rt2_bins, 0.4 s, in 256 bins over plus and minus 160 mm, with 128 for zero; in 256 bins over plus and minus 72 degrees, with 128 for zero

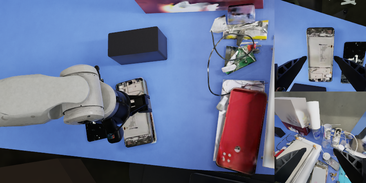R 348 -395 203, 73 34 -59, 41 -91 -2, 82. L 248 146 36, 0 1 -100, -28 96 1, 82. Camera 158 -190 856, 16 37 -92, 11 -93 -35

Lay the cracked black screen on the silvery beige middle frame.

0 128 128 128 128 128 128 0 129 186 137 129 128 128 0
